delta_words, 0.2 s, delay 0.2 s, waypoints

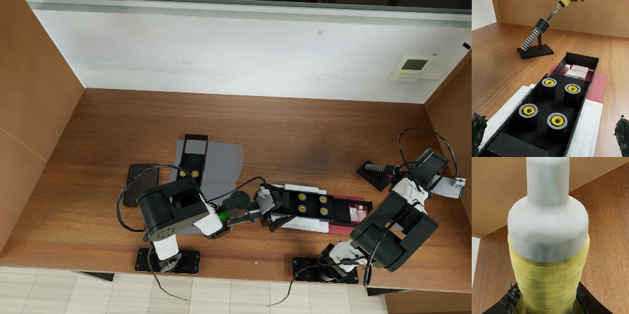R 635 744 381, 79 53 32, -11 63 -77, 26. L 170 787 311, 95 14 26, 27 0 -96, 94. Camera 925, 1 85 52, 100 -2 0

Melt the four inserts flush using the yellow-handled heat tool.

R left 26 down 51 away 31 ccw 1 tipleft 3 close 26 L right 0 tipaway 0
